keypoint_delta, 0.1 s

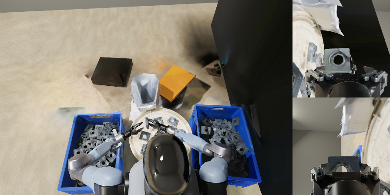R -27 1276 636, -88 10 46, 11 99 -1, 81. L -57 1253 591, 85 -2 52, -1 -100 -1, 102. Camera 1399, -2 82 57, 100 3 0

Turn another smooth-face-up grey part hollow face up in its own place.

R492478514498592492518503498 L440494490501500502496509501
